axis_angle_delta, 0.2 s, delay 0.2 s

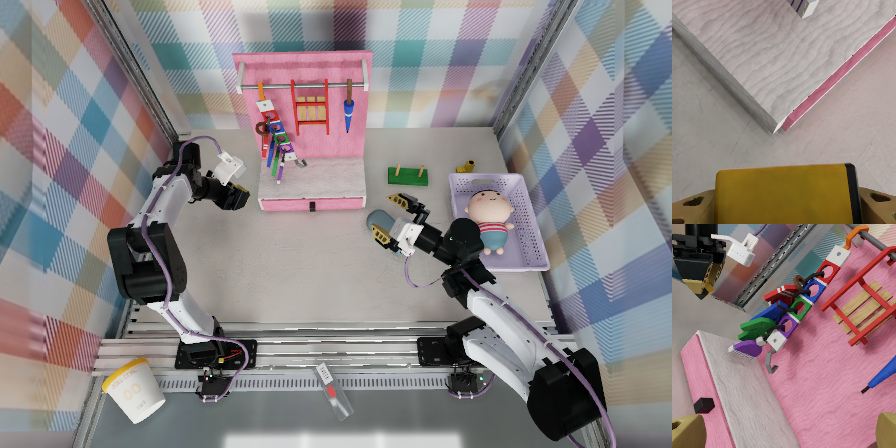R 254 -107 274, 57 82 2, 59 -42 69, 66. L 407 269 140, 41 -46 -79, -66 -74 10, 48. Camera -161 1 954, 50 0 -87, -1 -100 -1

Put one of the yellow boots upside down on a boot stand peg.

right position: -1.1 2.1 -1.6; rotation: -0.48 -0.85 0.24 10.9; gripper: 6.6
left position: -5.2 -5.5 3.0; rotation: -0.27 0.26 -0.93 10.6; gripper: 0.3
